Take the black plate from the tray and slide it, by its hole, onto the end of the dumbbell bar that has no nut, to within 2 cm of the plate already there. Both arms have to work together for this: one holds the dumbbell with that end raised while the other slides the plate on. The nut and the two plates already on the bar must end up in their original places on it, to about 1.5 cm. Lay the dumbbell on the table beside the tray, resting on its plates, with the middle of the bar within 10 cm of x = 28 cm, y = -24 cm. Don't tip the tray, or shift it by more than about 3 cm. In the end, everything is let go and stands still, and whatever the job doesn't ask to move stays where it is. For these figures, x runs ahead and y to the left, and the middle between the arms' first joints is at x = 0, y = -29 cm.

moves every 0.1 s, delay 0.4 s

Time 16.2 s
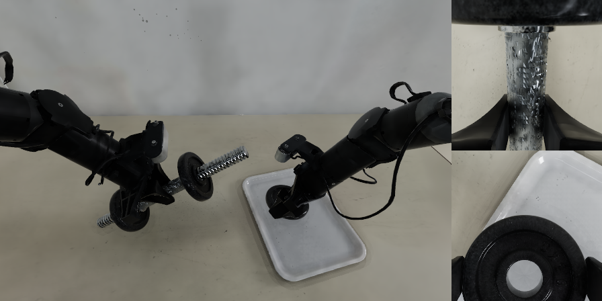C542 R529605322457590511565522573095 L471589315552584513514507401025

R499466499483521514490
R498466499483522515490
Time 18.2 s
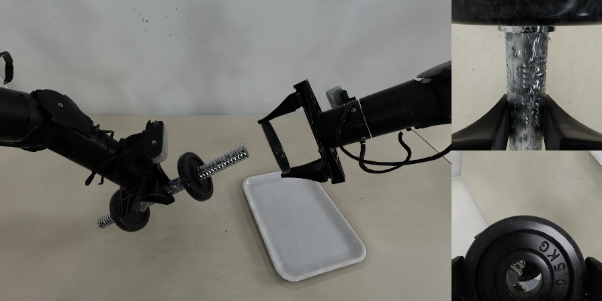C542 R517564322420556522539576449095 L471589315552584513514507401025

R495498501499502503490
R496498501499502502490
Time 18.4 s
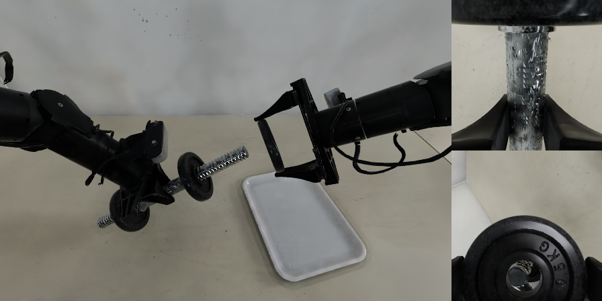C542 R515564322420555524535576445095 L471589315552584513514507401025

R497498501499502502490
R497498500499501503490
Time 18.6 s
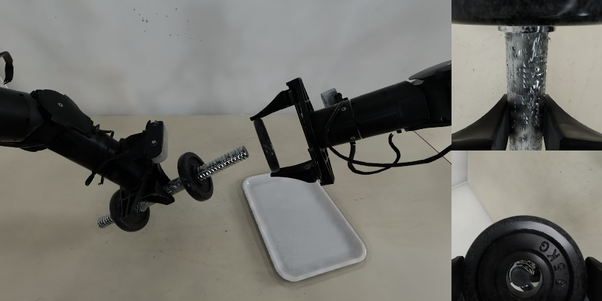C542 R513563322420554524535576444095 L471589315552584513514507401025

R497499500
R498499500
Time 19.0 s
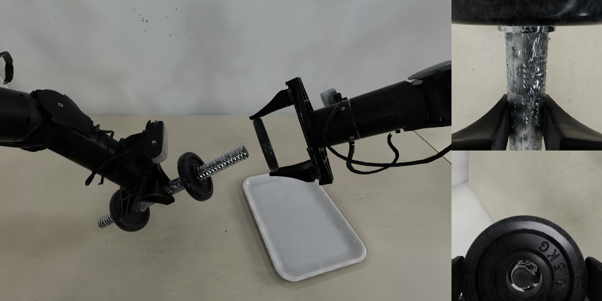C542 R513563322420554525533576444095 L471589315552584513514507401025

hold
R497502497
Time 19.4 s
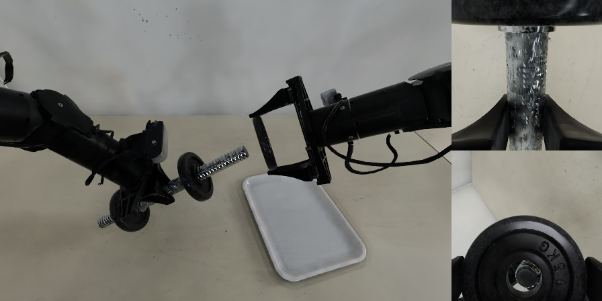C542 R513563322419553526531576443095 L471589315552584513514507401025

R494503496
R495503498
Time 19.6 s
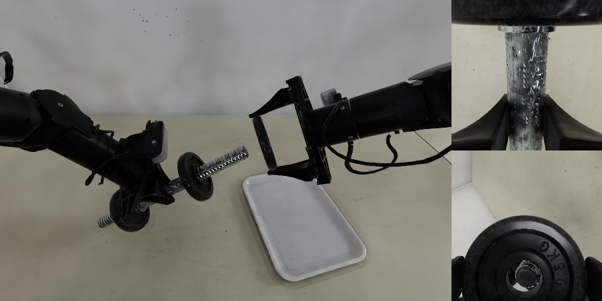C542 R513563322419553525532576443095 L471589315552584513514507401025

R494502498
R494502499
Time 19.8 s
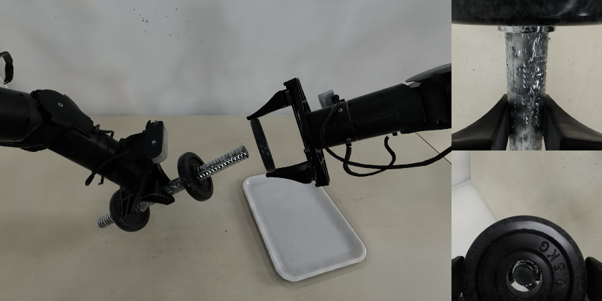C542 R511563321419553524532576444095 L471589315552584513514507401025

R494503500
R496501501
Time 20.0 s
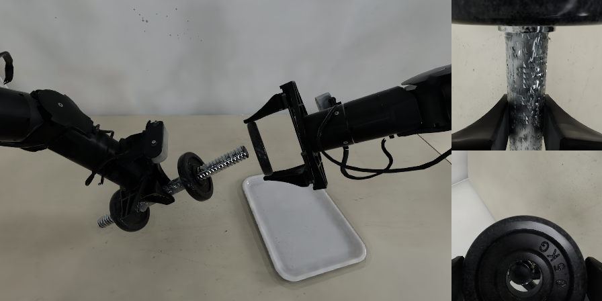C542 R510564320419553523533576443095 L471589315552584513514507401025

R495501502
R495502501
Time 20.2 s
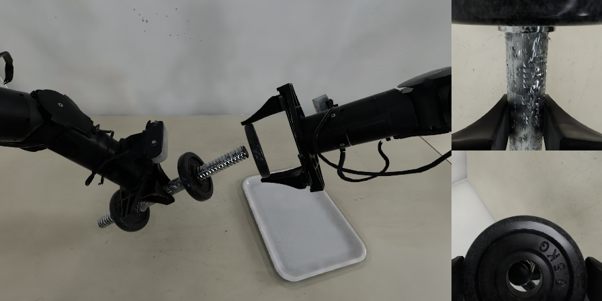C542 R509565320419553524533575443095 L471589315552584513514507401025

R496502501
R495503502500501496490
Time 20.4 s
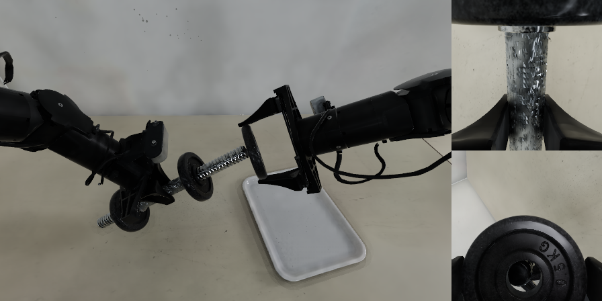C542 R508565319419553524533576443095 L471589315552584513514507401025

R494504502500501493490
R496503503500501493490
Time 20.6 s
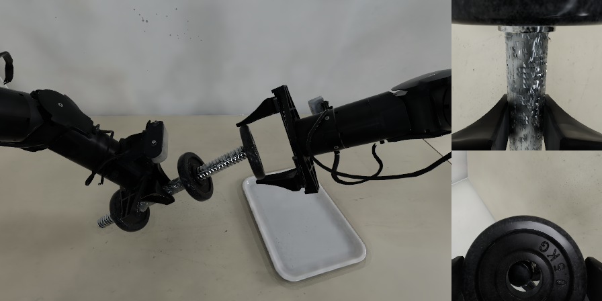C542 R507565319419553524533576444095 L471589315552584513514507401025

R495502502501500492490
R495502502502500490490
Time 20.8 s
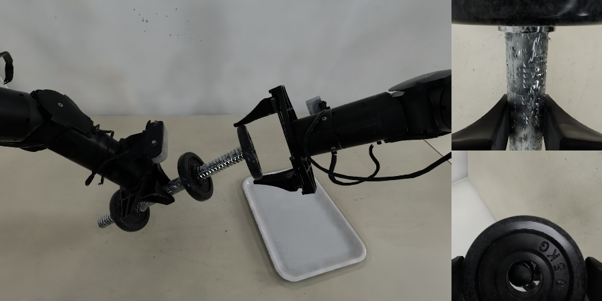C542 R506565319419553524533576444095 L471589315552584513514507401025

R496502502502500490490
R496503503502501491490
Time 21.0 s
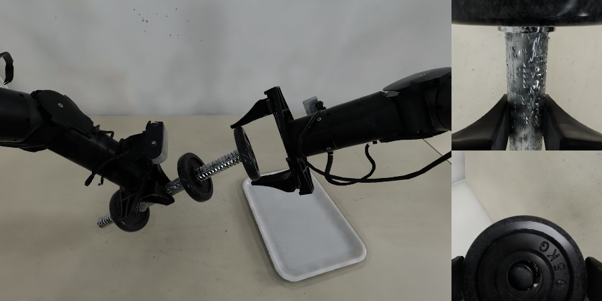C542 R505566319420555524535575443095 L471589315552584513513507401025

R496503503502501492490
R496502503502501494490
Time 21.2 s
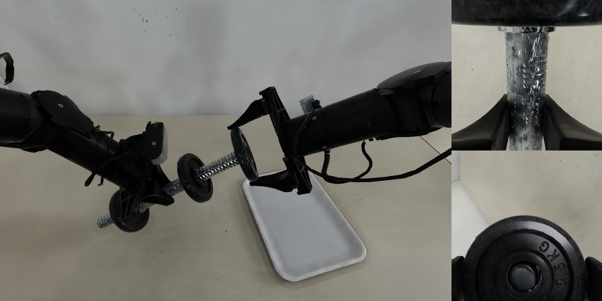C542 R504566319422558524538573444095 L471589314552585513513507401025

R498501504502501495490
R499500505502501497490
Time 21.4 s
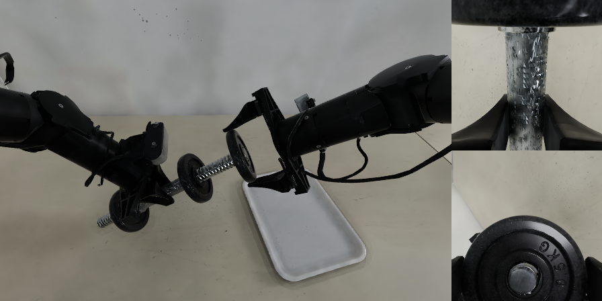C542 R503567318425562524541572444095 L471589314552585513512507401025

R500499505
R500499505
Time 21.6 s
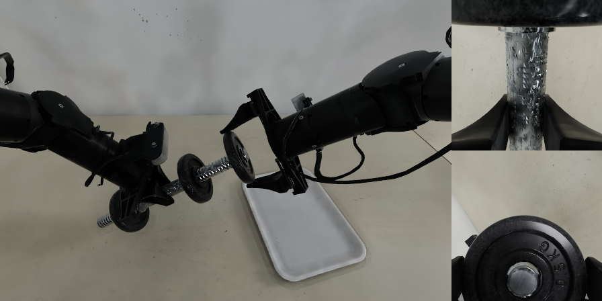C542 R502567318427564524544570444095 L471589314552585513512507401025

R500499504
R500499504
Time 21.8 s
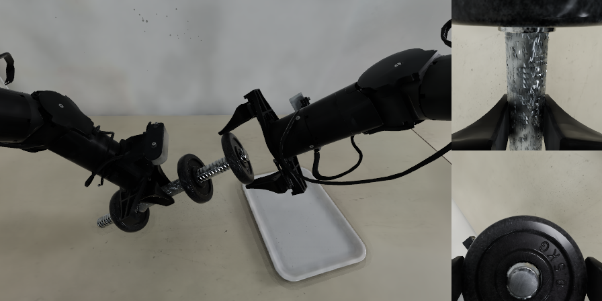C542 R502568318429566525545570444095 L471589314552585513512507401025

R500499504
R501499503
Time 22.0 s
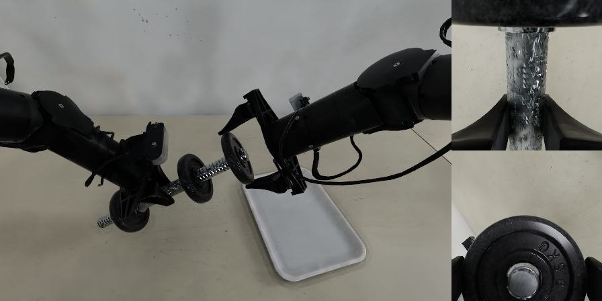C542 R502568318429566525545570444095 L471589314552585512512507401025

R501500502
R500500501
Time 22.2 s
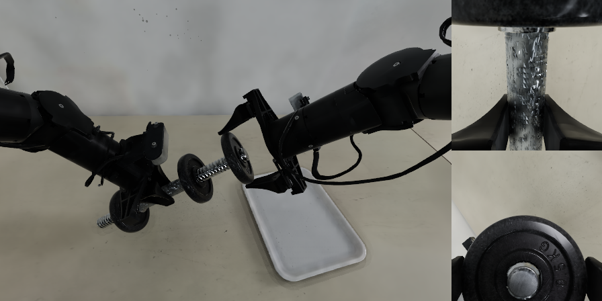C542 R502568318429566525545570444095 L471589314552585513512507401025

hold
R496503500
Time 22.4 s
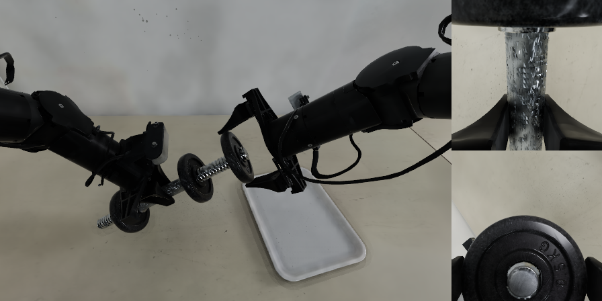C542 R502568319430566525546570445095 L471589314552584513513507401025

R492505500
R485510499
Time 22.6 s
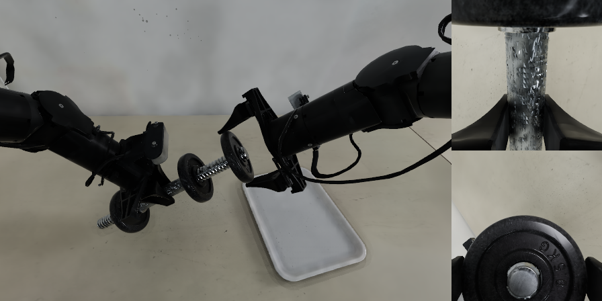C542 R502567319430566525546570445095 L471589314552584513513507401025

R480513499
R478515499
R477515498
